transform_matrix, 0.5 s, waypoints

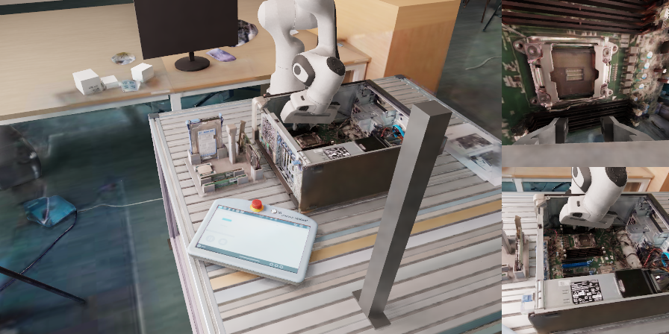R 259 132 50, -12 -34 -93, 62 -76 20, 38. Camera 1487 402 812, -74 -28 -60, -36 93 0
matrix: 0.772 0.625 -0.119 0.259 0.559 -0.756 -0.341 0.132 -0.302 0.196 -0.933 0.050; gripper: 0.038

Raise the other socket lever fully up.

matrix: 0.773 0.623 -0.118 0.258 0.563 -0.760 -0.324 0.135 -0.292 0.184 -0.939 0.043; gripper: 0.039
